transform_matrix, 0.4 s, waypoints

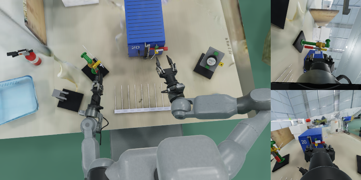R 539 -87 184, 94 18 -29, 14 -98 -16, 57. L 490 247 145, 98 -20 -4, 7 12 99, 57. Camera 109 85 1492, 20 -1 -98, -8 -100 0
right matrix: 0.311 0.139 0.940 0.539 -0.114 -0.977 0.182 -0.087 0.944 -0.164 -0.288 0.184; gripper: 0.057
left matrix: 0.195 0.068 0.978 0.490 0.972 0.120 -0.202 0.247 -0.131 0.990 -0.043 0.145; gripper: 0.057

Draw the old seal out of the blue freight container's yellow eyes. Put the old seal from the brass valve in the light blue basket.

right matrix: 0.344 0.032 0.938 0.571 0.045 -0.999 0.017 -0.078 0.938 0.037 -0.345 0.176; gripper: 0.056
left matrix: 0.145 0.134 0.980 0.534 0.977 0.135 -0.163 0.234 -0.154 0.982 -0.112 0.139; gripper: 0.056
